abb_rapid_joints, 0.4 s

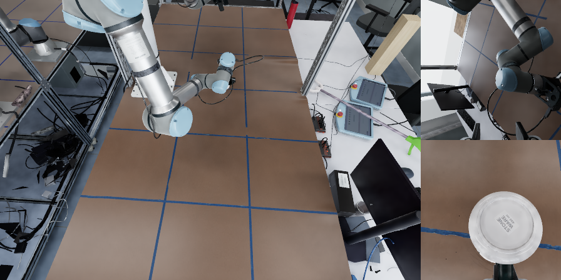R joints 34 -56 83 -53 122 -19, 452 -64 72, -1 41 -91, 100 9 3, 16. L joints -39 -141 -125 -95 -106 70, 422 -38 531, 37 -66 -66, -33 57 -75, 50. Camera 417 -1131 1001, -2 57 -82, 100 6 1
T_ROB_R: MoveAbsJ [33.9,-55.6,83.3,-52.7,121.6,-19.2], vmax, fine, tool0;
T_ROB_R: g_MoveTo 16.5;
T_ROB_L: MoveAbsJ [-38.8,-141.4,-124.7,-95.2,-105.6,69.6], vmax, fine, tool0;
T_ROB_L: g_MoveTo 50.3;

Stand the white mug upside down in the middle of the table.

T_ROB_R: MoveAbsJ [33.2,-55.7,83.7,-54.1,119.0,-20.2], vmax, fine, tool0;
T_ROB_R: g_MoveTo 0.0;
T_ROB_L: g_MoveTo 50.2;
